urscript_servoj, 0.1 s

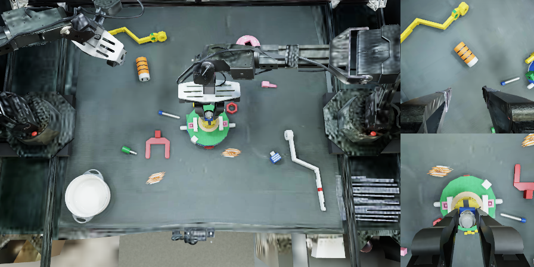R joints -8 20 -5 17 77 79, -7 -26 134, -28 -1 -96, 0 100 -1, 21. L joints 29 -23 36 1 60 -31, 142 225 181, 15 -25 -96, -51 -85 14, 40. Camera -264 -1 990, 24 0 -97, -1 -100 0
servoj([-0.1450, 0.3510, -0.0838, 0.2890, 1.3424, 1.3721]) # right
rq_move(173) # right
servoj([0.5091, -0.3946, 0.6279, 0.0177, 1.0407, -0.5484]) # left
rq_move(101) # left

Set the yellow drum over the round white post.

servoj([-0.1474, 0.3640, -0.0858, 0.2908, 1.3409, 1.3765]) # right
rq_move(255) # right
rq_move(100) # left
